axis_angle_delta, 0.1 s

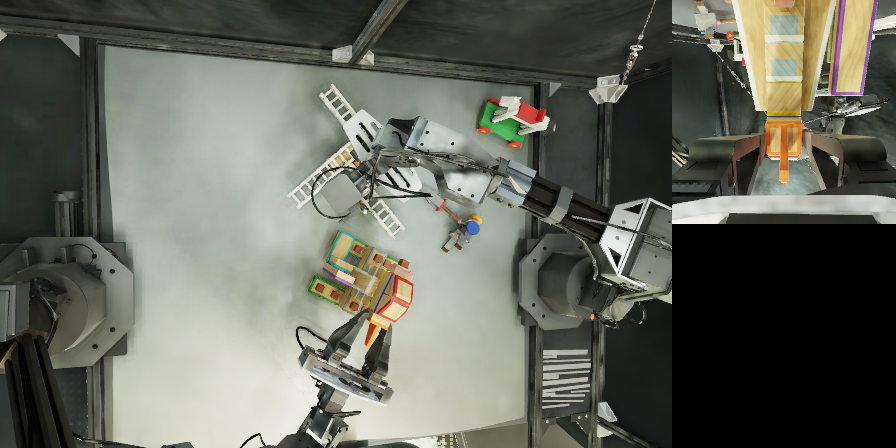R 230 -18 56, 0 -1 -100, -75 -66 1, 16. L -23 -2 163, 89 -45 0, 45 89 0, 31. Camera 144 198 711, -3 -24 -97, 1 -97 24

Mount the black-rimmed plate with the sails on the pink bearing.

right position: 0.0 0.1 0.6; rotation: 0.88 -0.07 -0.47 0.1; gripper: 0.0
left position: 0.0 0.0 0.0; rotation: 0.18 -0.34 0.92 0.1; gripper: 0.0
